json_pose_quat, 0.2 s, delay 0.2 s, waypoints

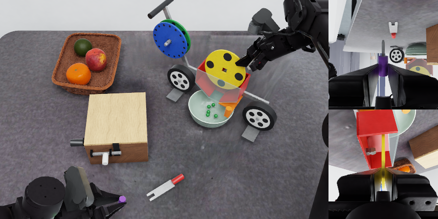R 458 -205 218, 29 59 -75, -81 57 13, 5. L 124 90 107, 39 -80 -46, 90 44 -1, 14. Camera -138 0 753, 63 -1 -78, 0 -100 1
{"right": {"position": [0.458, -0.205, 0.218], "rotation": [0.279, -0.412, 0.840, 0.217], "gripper": 0.005}, "left": {"position": [0.124, 0.090, 0.107], "rotation": [0.441, 0.449, 0.726, -0.277], "gripper": 0.014}}

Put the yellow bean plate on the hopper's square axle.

{"right": {"position": [0.460, -0.203, 0.211], "rotation": [0.282, -0.409, 0.835, 0.238], "gripper": 0.000}, "left": {"position": [0.123, 0.090, 0.106], "rotation": [0.440, 0.449, 0.726, -0.278], "gripper": 0.000}}
